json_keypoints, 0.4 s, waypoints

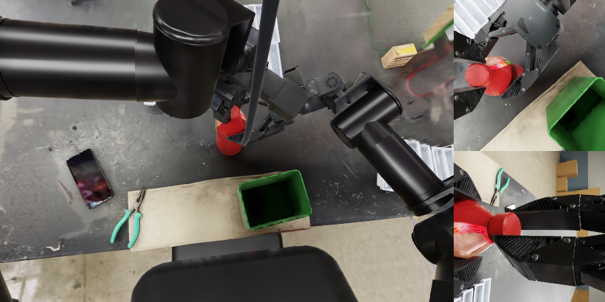R 395 2 190, -16 93 -34, 98 17 1, 72. L 401 -10 264, 0 0 -100, -80 60 0, 32. Camera 162 3 855, 24 -1 -97, -2 -100 0
{"right": {"points": [414.6, -109.6, 230.4, 349.9, -6.4, 189.4, 440.7, 9.6, 189.9]}, "left": {"points": [400.4, -10.1, 383.8, 379.9, 5.3, 263.7, 421.3, -26.1, 263.9]}}

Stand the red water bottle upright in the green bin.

{"right": {"points": [415.4, -107.4, 230.6, 370.0, -1.0, 189.6, 420.6, 8.2, 189.8]}, "left": {"points": [400.4, -8.5, 381.8, 399.4, 1.5, 261.8, 401.9, -18.3, 261.8]}}
